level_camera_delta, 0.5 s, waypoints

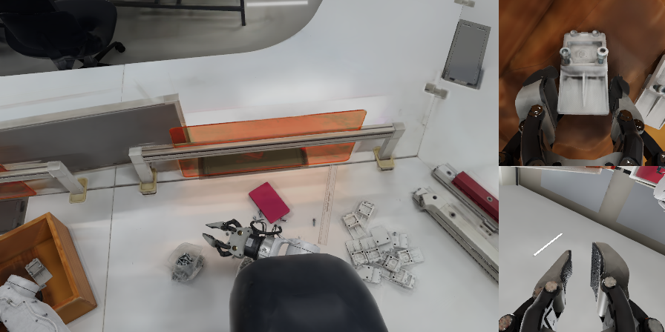R -126 951 356, -93 8 37, -33 29 -90, 19. L -735 1212 245, -52 83 19, 33 0 94, 49. Camera 1257, -2 87 50, 100 2 0

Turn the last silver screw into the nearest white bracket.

R500500500500500500501 L510512497499500499456
